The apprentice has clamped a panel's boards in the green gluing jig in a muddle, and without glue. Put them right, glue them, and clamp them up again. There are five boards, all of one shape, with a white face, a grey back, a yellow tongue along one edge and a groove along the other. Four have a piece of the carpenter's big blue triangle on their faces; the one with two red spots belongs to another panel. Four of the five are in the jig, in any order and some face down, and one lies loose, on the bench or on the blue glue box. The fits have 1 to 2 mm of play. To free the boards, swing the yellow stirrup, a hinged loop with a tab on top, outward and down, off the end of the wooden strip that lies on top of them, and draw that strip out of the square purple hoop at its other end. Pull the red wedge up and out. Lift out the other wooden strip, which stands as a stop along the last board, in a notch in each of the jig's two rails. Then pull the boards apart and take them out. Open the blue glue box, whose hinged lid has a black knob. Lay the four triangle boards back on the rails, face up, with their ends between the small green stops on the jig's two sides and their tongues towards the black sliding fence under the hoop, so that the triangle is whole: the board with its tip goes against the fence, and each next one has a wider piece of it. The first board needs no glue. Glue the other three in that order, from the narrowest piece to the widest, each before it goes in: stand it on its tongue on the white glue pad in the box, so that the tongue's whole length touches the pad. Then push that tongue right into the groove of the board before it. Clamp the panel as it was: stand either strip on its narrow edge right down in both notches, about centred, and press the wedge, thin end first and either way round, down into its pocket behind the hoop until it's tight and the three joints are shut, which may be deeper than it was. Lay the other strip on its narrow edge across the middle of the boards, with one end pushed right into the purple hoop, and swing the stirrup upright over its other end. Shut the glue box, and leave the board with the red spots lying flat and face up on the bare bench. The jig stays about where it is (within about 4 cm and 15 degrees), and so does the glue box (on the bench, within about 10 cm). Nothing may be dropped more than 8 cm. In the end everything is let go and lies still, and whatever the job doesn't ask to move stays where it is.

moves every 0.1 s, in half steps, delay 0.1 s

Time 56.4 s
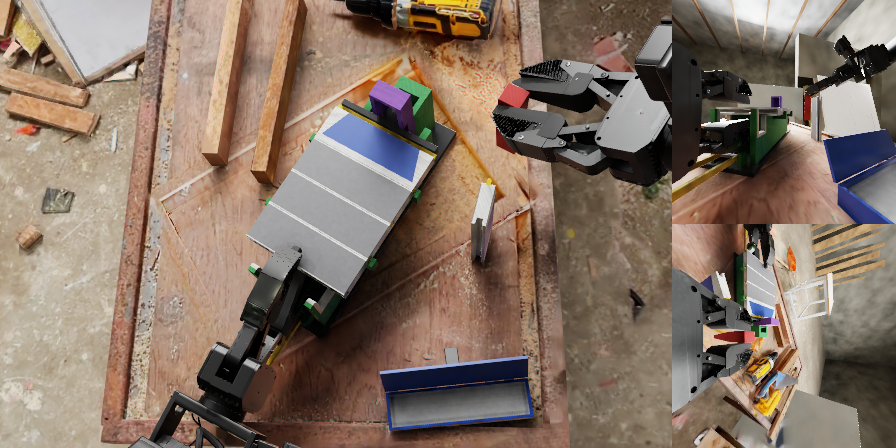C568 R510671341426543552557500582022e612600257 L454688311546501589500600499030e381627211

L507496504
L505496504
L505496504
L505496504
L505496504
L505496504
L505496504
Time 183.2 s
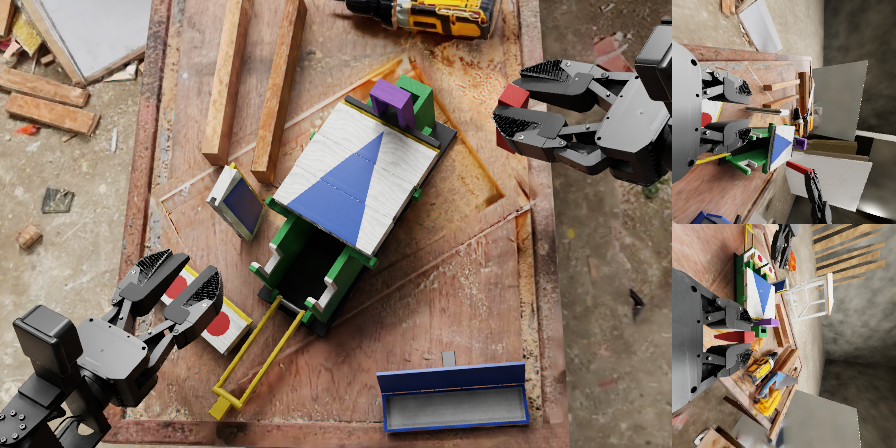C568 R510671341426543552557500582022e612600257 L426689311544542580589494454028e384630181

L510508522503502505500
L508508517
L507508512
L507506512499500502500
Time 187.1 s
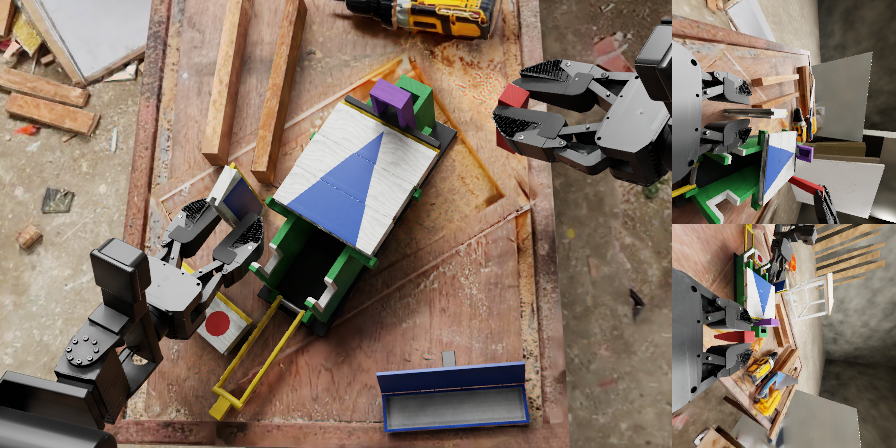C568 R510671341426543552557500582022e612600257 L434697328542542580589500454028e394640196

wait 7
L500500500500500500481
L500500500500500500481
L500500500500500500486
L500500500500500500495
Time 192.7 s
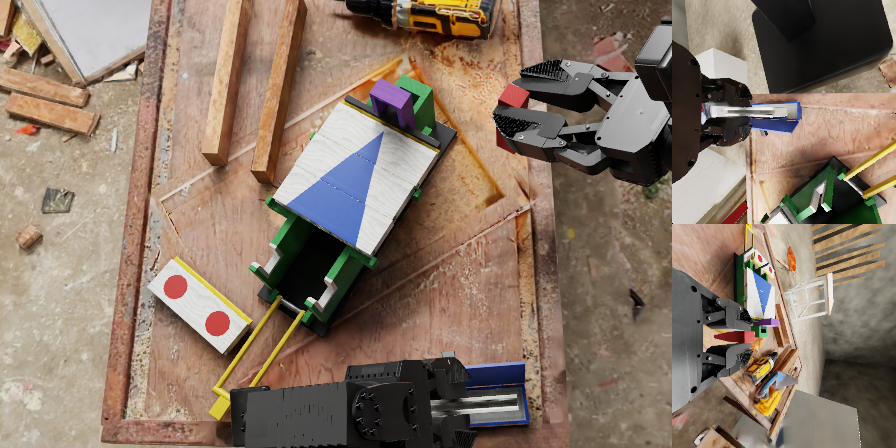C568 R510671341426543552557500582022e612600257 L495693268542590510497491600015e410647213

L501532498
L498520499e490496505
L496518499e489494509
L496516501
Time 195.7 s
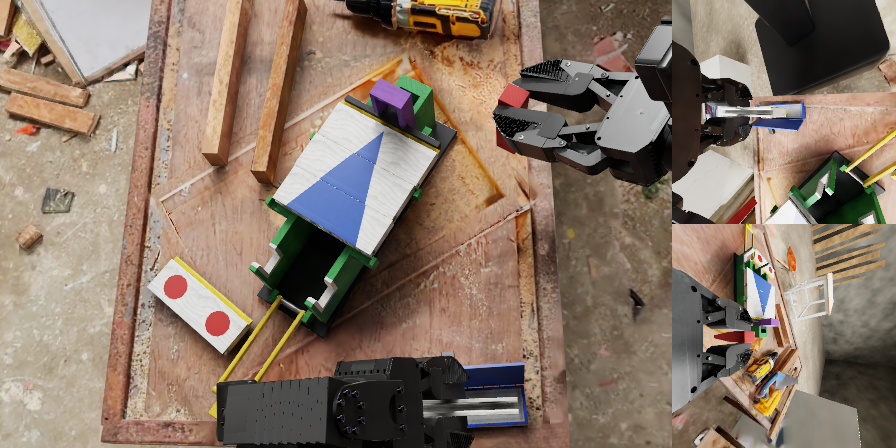C568 R510671341426543552557500582022e612600257 L493680269548587511504486599015e403642216

L476460520523518477500e432476433
L472464525524516480500e435470438
L466472530526516480500
L465480534526514480500
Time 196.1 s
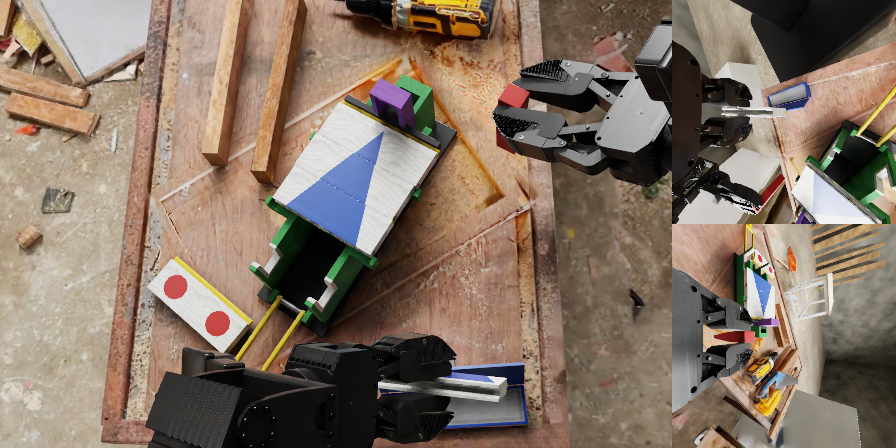C568 R510671341426543552557500582022e612600257 L490672274564575518514466593015e391637205

L459492534526512482500
L461496535530512484500
L460500537529512485500
L461500535529512485500e489488474
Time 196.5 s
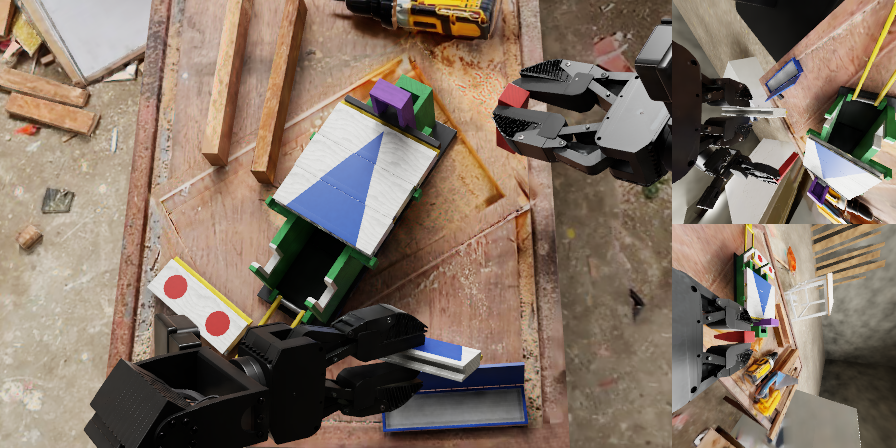C568 R510671341426543552557500582022e612600257 L484670281575561525517446582015e383631197

L462500537531508486500e498498479
L464500538533506487500
L465500536535508487500
L463502535534506489500
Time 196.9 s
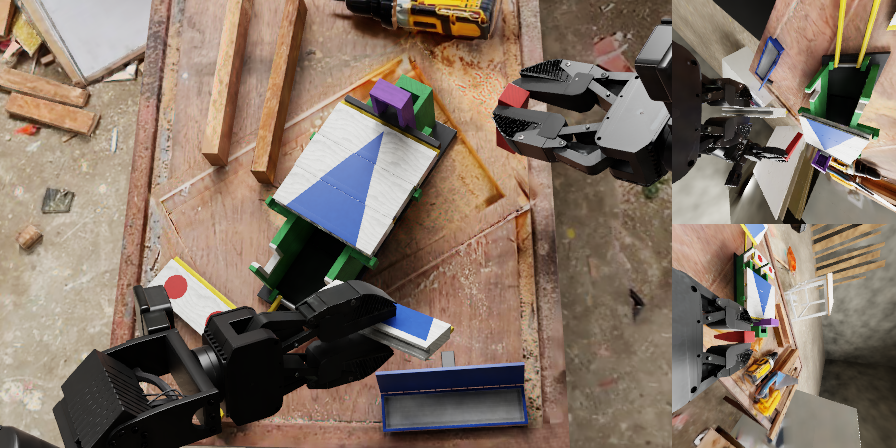C568 R510671341426543552557500582022e612600257 L478669288583545533514426565015e382630195

L464498538534504489500
L469496537534504489500
L467496536536502491500
L467496536536500491500
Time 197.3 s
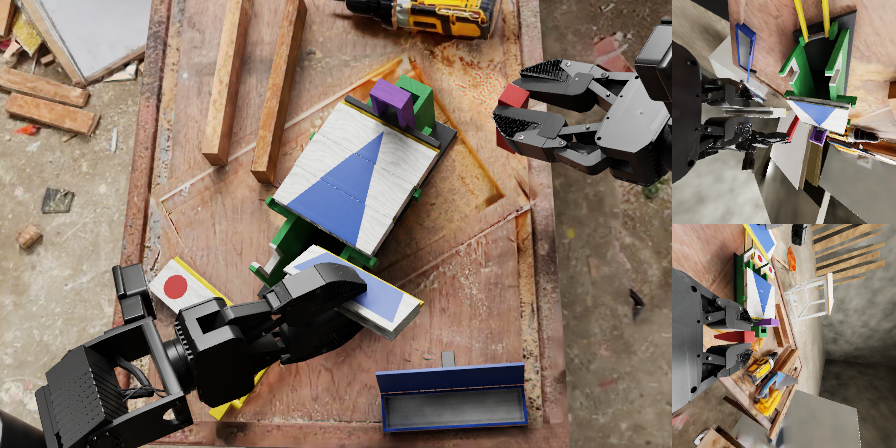C568 R510671341426543552557500582022e612600257 L471669295587529540509411544015e383631198

L467498536536500491500e524522519
L469500537538498492500e525524522
L466502538538496492500
L465506534537496494500
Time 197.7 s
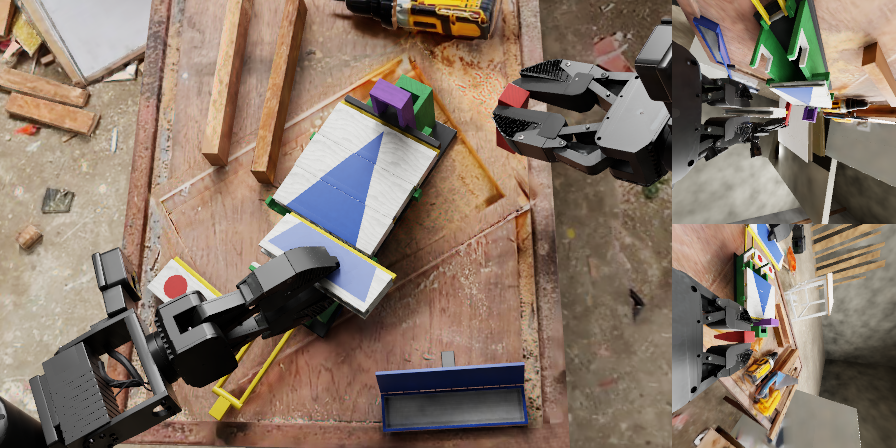C568 R510671341426543552557500582022e612600257 L465669301588511547503402518015e387635202

L458518538530496496500
L455528539524496496500
L466522532515498498500
L487528515
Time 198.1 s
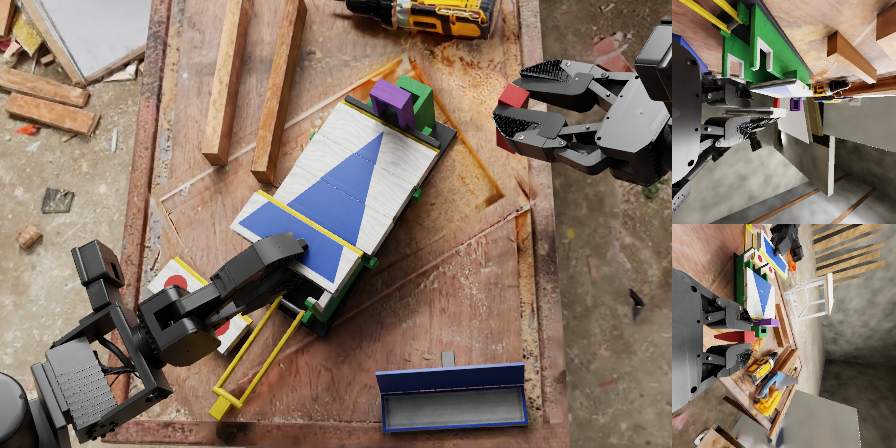C568 R510671341426543552557500582022e612600257 L457674308587500550500400501015e390636208

L499532504
L502536499
L501528502
L501520502
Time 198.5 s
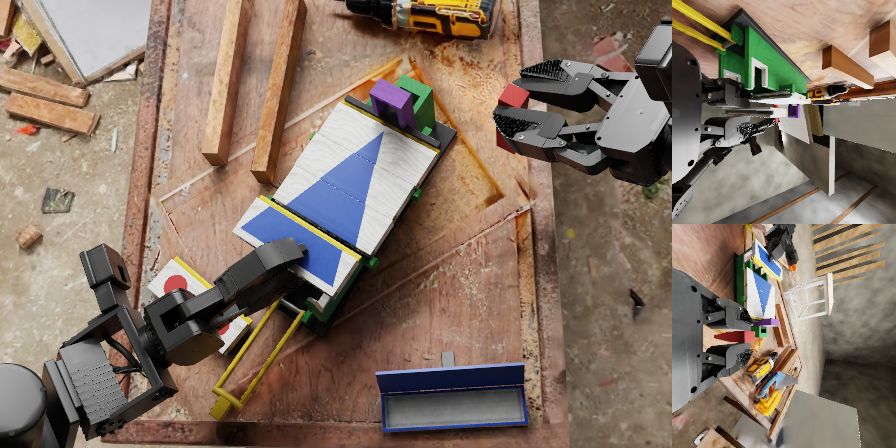C568 R510671341426543552557500582022e612600257 L457680308587500549500400500015e392637211

L501514502
L501512502
L499510504
L499510502
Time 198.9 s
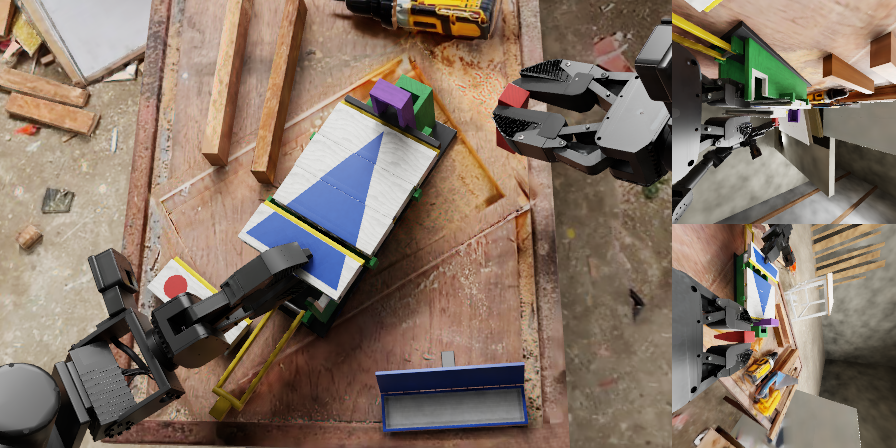C568 R510671341426543552557500582022e612600257 L458684308587500549500400500015e393638213

L499510502
L501508502
L501502504
L499498504
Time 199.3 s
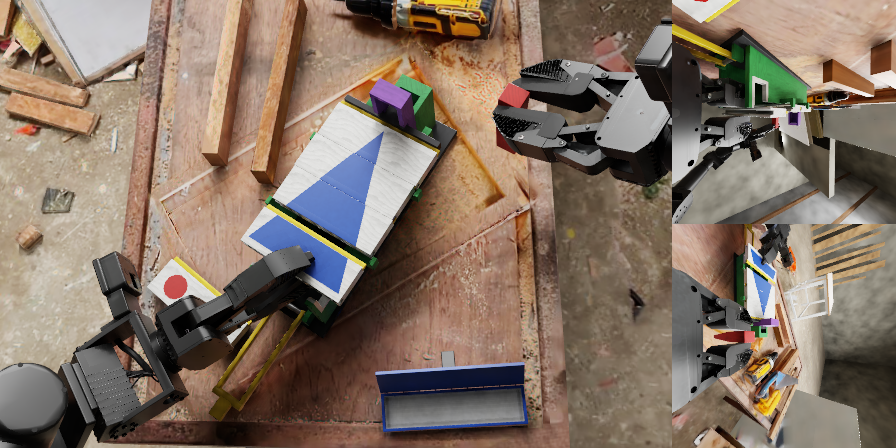C568 R510671341426543552557500582022e612600257 L458686308587500549500400500015e394638213

L499498504
hold
L499496502
L499496502
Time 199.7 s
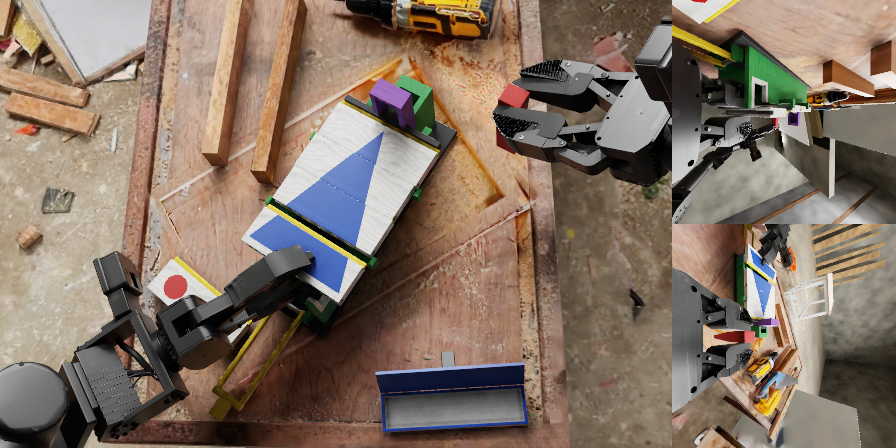C568 R510671341426543552557500582022e612600257 L458685308587500549500400500015e394638213

L499496502
L499496504
L499496502
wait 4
L497502503500496500490
L497504503499494498490
L499508502
L503508503
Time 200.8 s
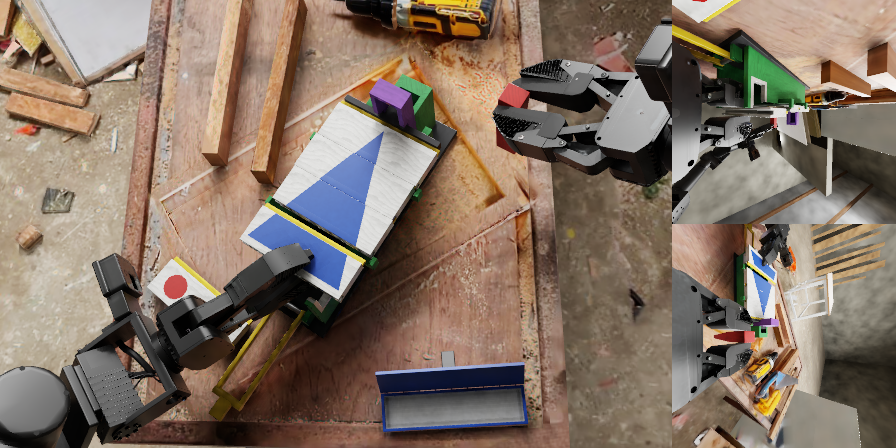C568 R510671341426543552557500582022e612600257 L457686308586499552499400501015e395639213

L503508503
L501508502
L501508502
L504506501
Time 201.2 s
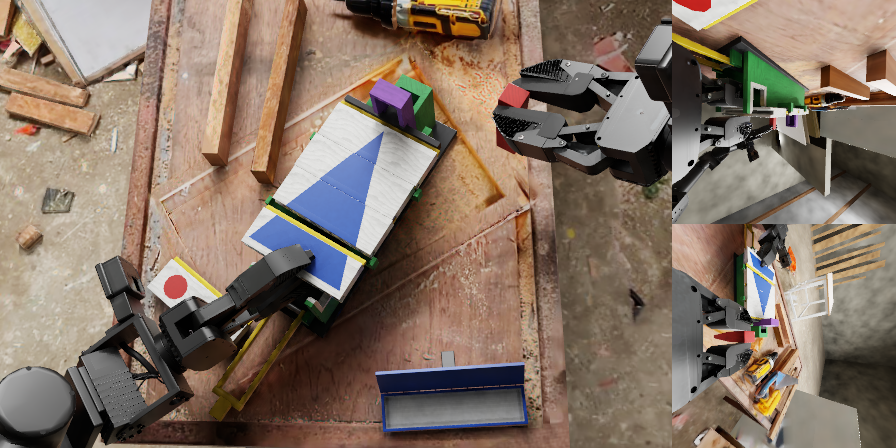C568 R510671341426543552557500582022e612600257 L457688309585499552499400501015e395639214

L506502500
L508502500
L505502504
L500502508
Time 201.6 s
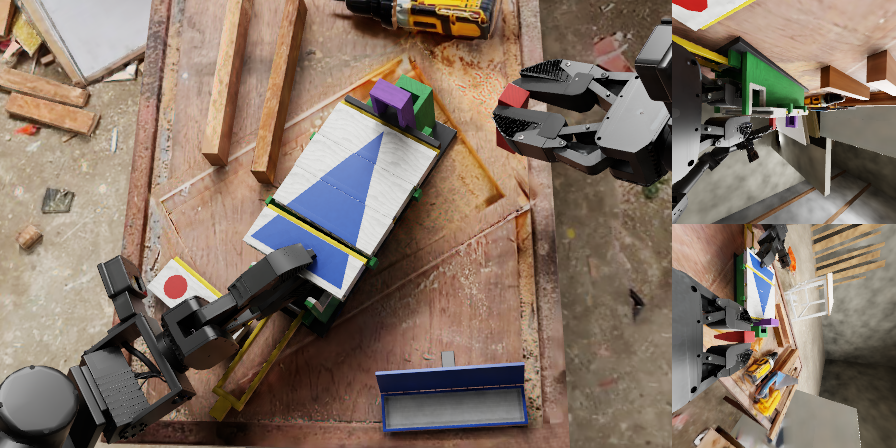C568 R510671341426543552557500582022e612600257 L458688309585499552499400500015e396639214

L505502505
L510502501
L507502504
L500502506
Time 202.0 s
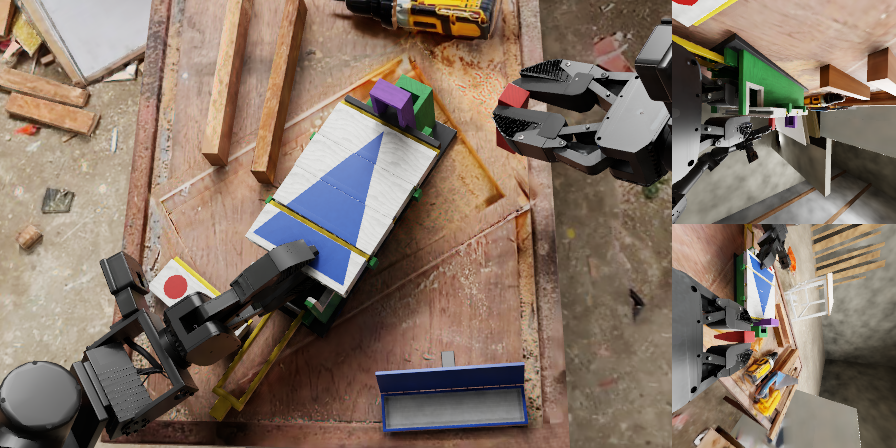C568 R510671341426543552557500582022e612600257 L459688310585499552499400500015e396639215

L503502505
L508502502
L507502504
L505502504
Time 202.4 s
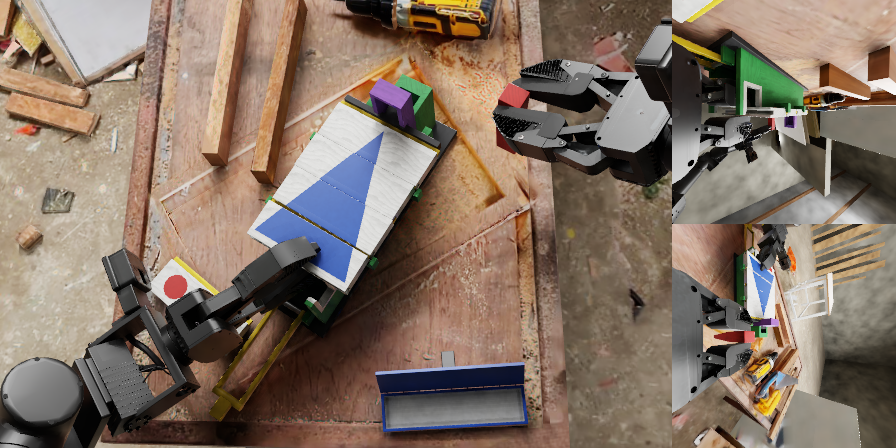C568 R510671341426543552557500582022e612600257 L459688311585499552499400500015e397639216

L503502503
L504502501
hold
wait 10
L502502501500502500518
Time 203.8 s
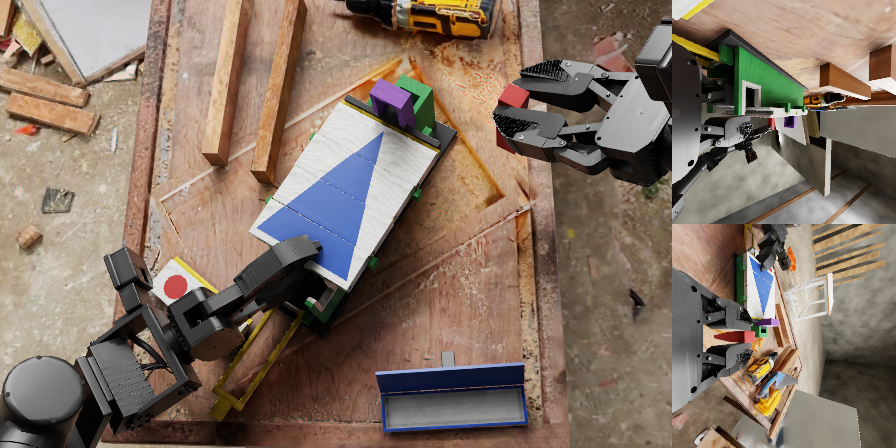C568 R510671341426543552557500582022e612600257 L459688311585499552499400501015e397639216

L502502501500502500518
L502500501500500500516
L501500498500500500507
hold
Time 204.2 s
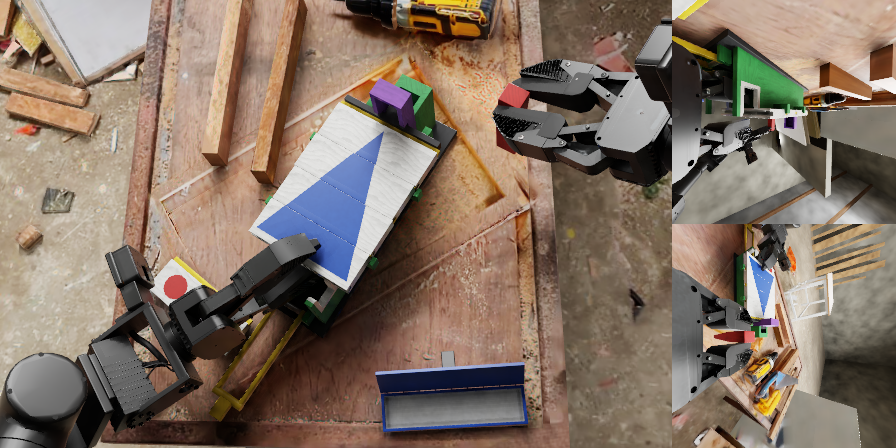C568 R510671341426543552557500582022e612600257 L460688311586499551499400501032e397639217

hold
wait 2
L480498488
L461496476
L450498471
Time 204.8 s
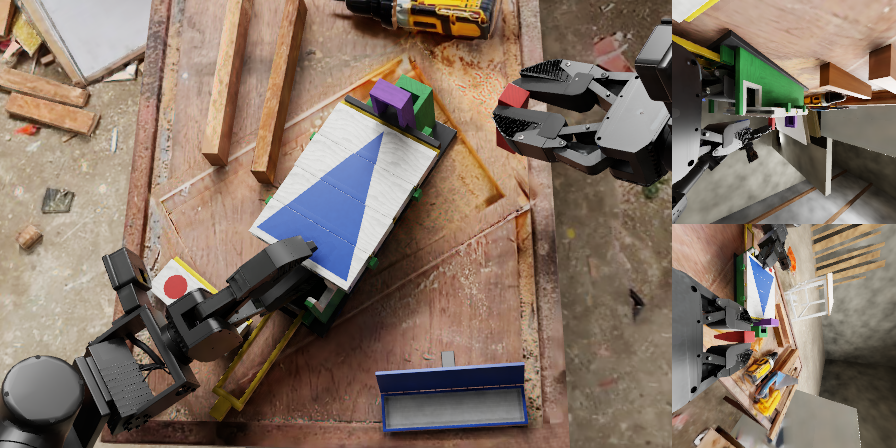C568 R510671341426543552557500582022e612600257 L456688309586499551499400500032e395638215

L452498472
L466452480
L480406488
L480400505502502515500
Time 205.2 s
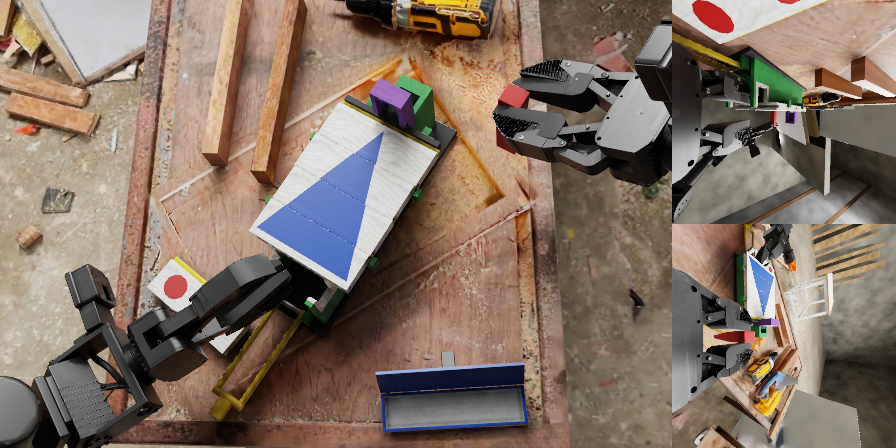C568 R510671341426543552557500582022e612600257 L449679306586500552499400501032e389635210

L475428516502506530500
L474456526504506537500e474474505
L476476533504506538500e484480518
L476488533504506538500
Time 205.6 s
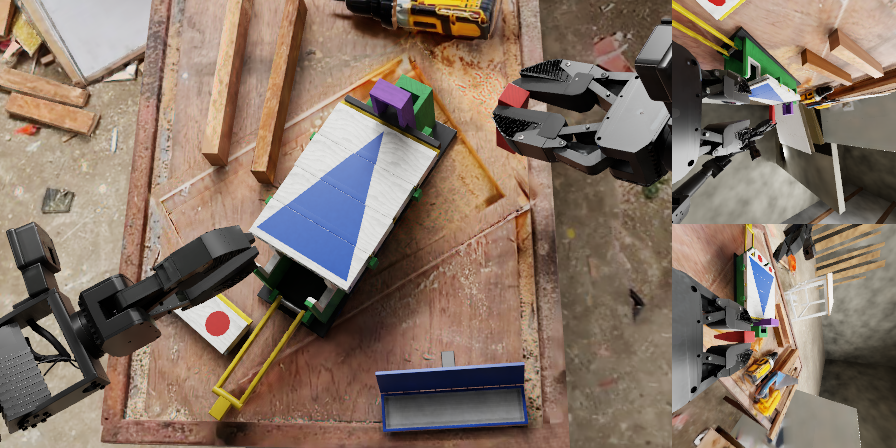C568 R510671341426543552557500582022e612600257 L445671310585522548524403501032e382629208

L476486535504506538500
L477490535504506538500
L482490532504508538500
L484494533501508540500
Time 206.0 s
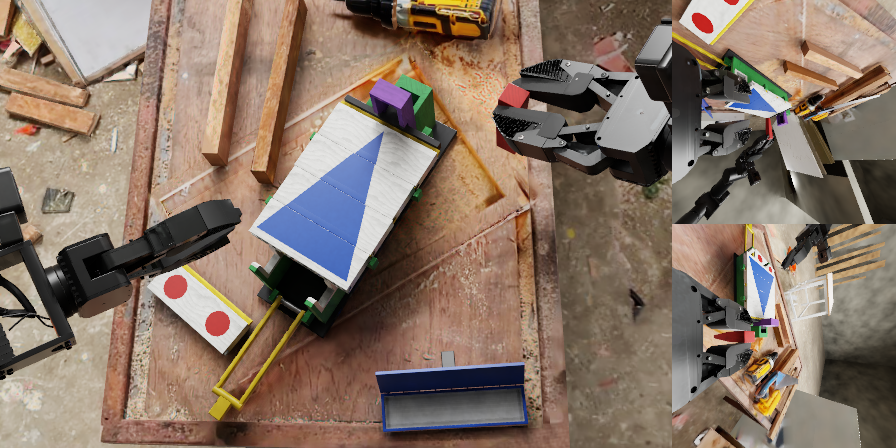C568 R510671341426543552557500582022e612600257 L440670316577544545550414498032e380625214

L488494536502508538500
L494494536504508538500
L494498536503508540500
L500498535502508538500
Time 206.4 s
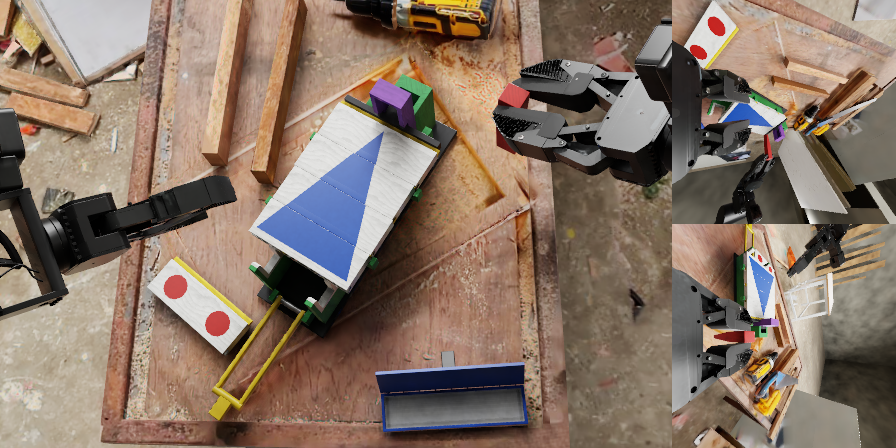C568 R510671341426543552557500582022e612600257 L437671323563565543573432494032e381621223

L504500538502508538500
L505502539502508538500
L505504539502508538500
L505504539501508540500
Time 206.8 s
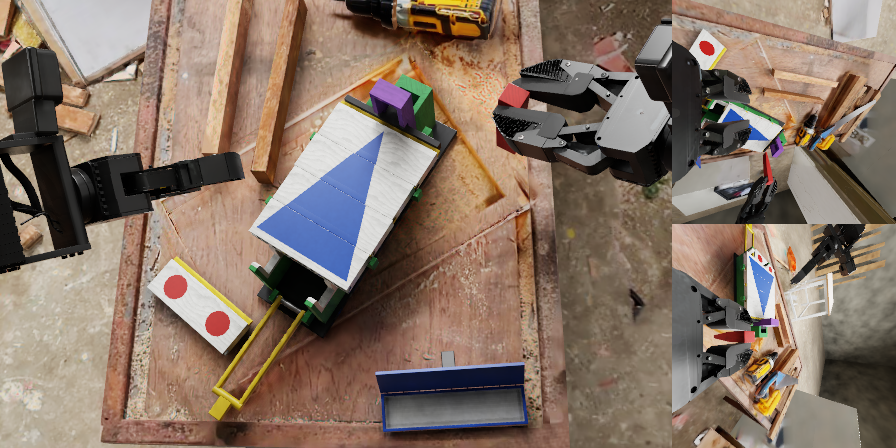C568 R510671341426543552557500582022e612600257 L437672331545580540589455490032e385618234

L508506538503508540500
L510510538504508538500
L508516538502506538500
L506536537500506537500
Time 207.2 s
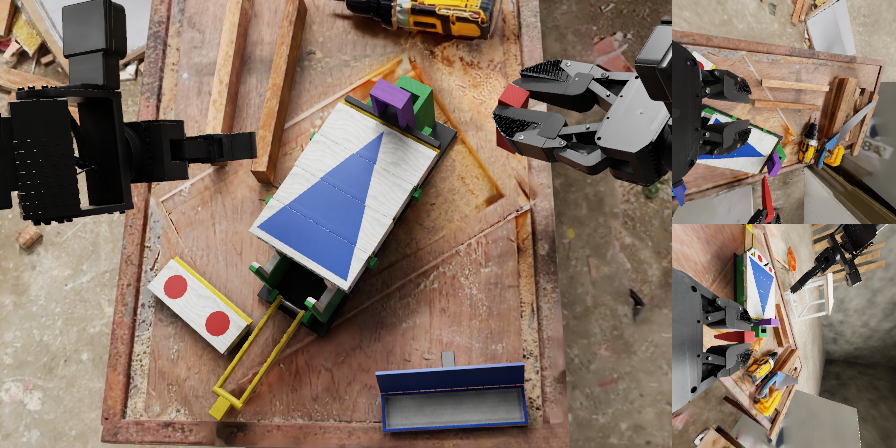C568 R510671341426543552557500582022e612600257 L437675339522589540597482486032e392615245

L509550536501506534500
L506544523500506523500
L504538514499502510500
L499536510
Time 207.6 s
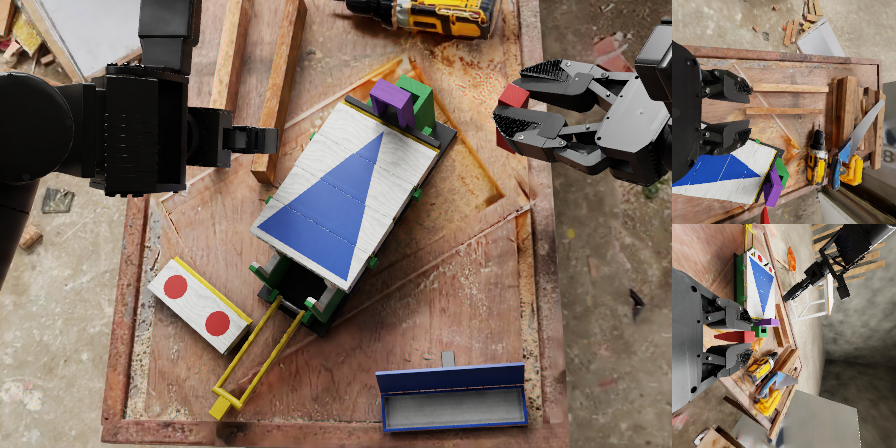C568 R510671341426543552557500582022e612600257 L438684344509591540599498483032e399614252

L499536504
L502532501
L500526500499502502500
L502522501
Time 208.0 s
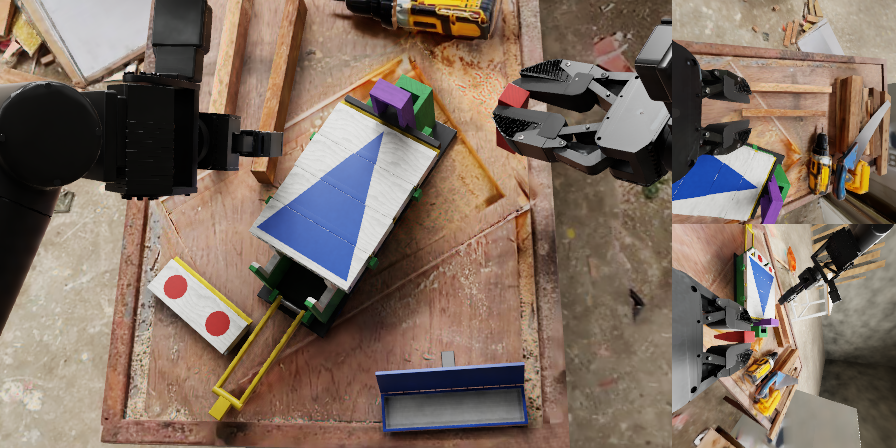C568 R510671341426543552557500582022e612600257 L438689345508591540599499483032e401615252

L500518500
L502516501
L502516501
L502516501
